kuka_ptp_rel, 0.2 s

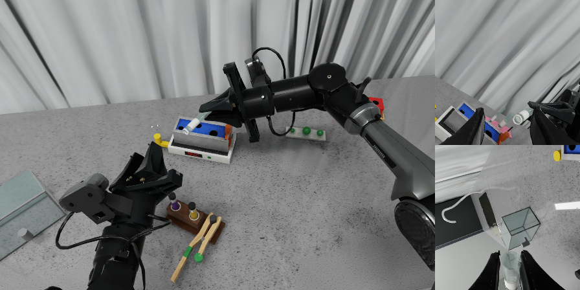R joints 11 112 -103 71 63 13, 429 9 208, 22 90 -37, -27 -31 -91, 13. L joints -54 64 -40 -69 -43 18, 315 126 241, 99 -17 1, -13 -74 66, 37. Camera 8 50 657, 60 -8 -80, -14 -99 0

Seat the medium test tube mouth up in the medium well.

R: PTP_REL {A1 1.42, A2 -0.11, A3 1.71, A4 3.41, A5 -0.21, A6 5.32}
R: GRIP(0.0)
L: PTP_REL {A1 -0.02, A2 -0.10, A3 -0.01, A4 0.11, A5 0.27, A6 0.03}
L: GRIP(36.6)
